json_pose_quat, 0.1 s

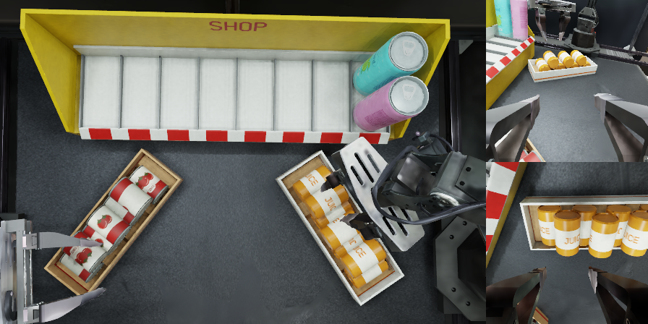R 115 -161 143, -15 22 -96, -85 -53 1, 48. L 32 185 194, 8 -96 -26, -98 -12 15, 53. Camera 149 -2 708, 5 -3 -100, 0 -100 3
{"right": {"position": [0.115, -0.161, 0.143], "rotation": [0.061, -0.867, 0.479, 0.121], "gripper": 0.048}, "left": {"position": [0.032, 0.185, 0.194], "rotation": [0.447, 0.623, -0.490, 0.414], "gripper": 0.053}}

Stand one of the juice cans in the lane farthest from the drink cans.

{"right": {"position": [0.117, -0.166, 0.128], "rotation": [0.060, -0.868, 0.478, 0.120]}}
